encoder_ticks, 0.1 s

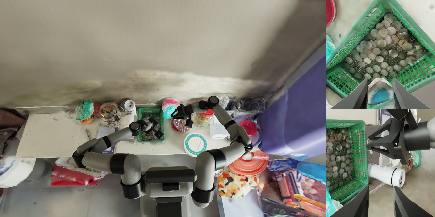R joints -42 52 -39 -97 -26 -71 -32, 398 -59 311, -12 82 -56, 1 56 83, 26. L joints -43 62 -63 -133 -35 13 -66, 372 80 188, 16 -16 -97, -67 71 -23, 26. Camera -90 35 1350, 46 -3 -89, -4 -100 1
1566,2642,1603,948,1751,1246,1681,26,1558,2757,1335,536,1653,2198,1297,26

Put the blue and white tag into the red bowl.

1573,2640,1601,939,1746,1265,1682,26,1542,2780,1345,540,1636,2077,1345,24
